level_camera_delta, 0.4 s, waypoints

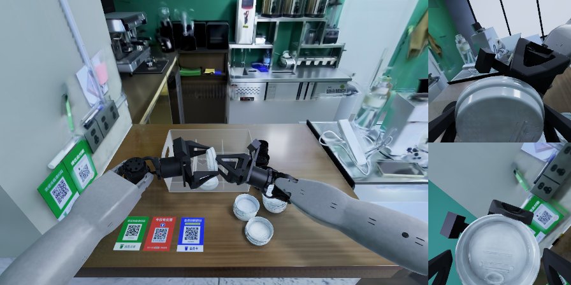R 10 401 465, -93 -33 18, -16 79 59, 89. L -6 397 464, 98 0 21, 20 32 -93, 80. Base. Camera 635, 0 58 81, 100 0 0

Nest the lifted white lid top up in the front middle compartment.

R503501500500499500501 L498500500500500500495 B500500500
